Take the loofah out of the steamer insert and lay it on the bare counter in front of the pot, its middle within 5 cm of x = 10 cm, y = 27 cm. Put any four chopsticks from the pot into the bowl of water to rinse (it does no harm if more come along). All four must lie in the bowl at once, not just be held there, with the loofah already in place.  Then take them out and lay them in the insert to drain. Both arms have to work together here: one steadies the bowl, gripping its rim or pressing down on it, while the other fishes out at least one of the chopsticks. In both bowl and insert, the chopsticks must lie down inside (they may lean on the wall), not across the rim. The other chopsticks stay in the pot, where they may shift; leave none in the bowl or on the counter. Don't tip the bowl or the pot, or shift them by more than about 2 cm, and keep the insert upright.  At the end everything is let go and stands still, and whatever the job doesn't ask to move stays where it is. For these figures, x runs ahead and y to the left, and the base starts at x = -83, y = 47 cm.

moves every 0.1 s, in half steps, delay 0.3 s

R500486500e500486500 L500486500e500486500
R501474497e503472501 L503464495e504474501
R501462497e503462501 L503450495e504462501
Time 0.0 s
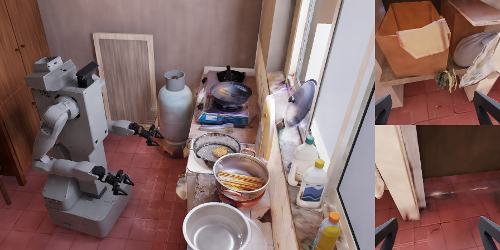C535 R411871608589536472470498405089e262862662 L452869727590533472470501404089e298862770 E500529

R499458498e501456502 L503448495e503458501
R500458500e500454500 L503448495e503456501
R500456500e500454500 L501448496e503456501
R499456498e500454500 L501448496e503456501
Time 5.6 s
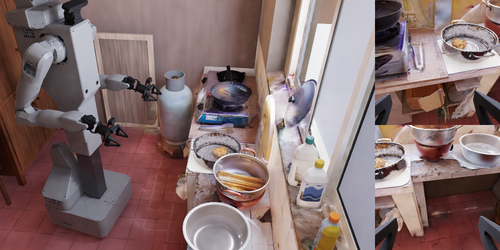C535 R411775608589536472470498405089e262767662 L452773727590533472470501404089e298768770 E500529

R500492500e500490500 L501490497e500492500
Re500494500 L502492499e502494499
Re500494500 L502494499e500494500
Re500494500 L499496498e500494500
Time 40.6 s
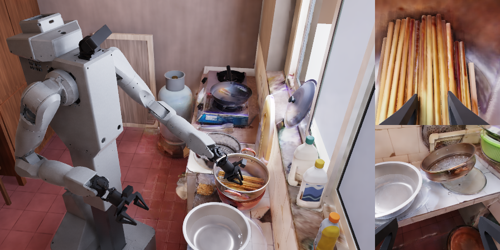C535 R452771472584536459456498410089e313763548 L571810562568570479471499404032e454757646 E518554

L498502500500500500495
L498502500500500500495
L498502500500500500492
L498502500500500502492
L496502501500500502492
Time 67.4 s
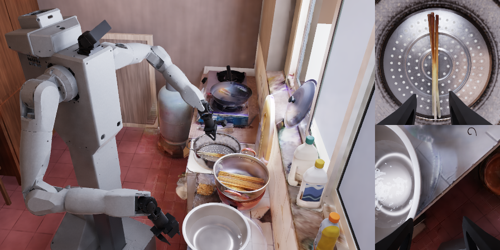C535 R485800466549586487429531437054e351757486 L540807654533594492478500403035e448702715 E518554

hold
hold
hold
hold
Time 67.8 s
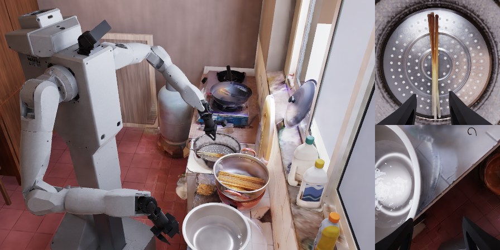C535 R485800466549586487429531437054e351757486 L540807654533594492478500403035e448702715 E518554

done
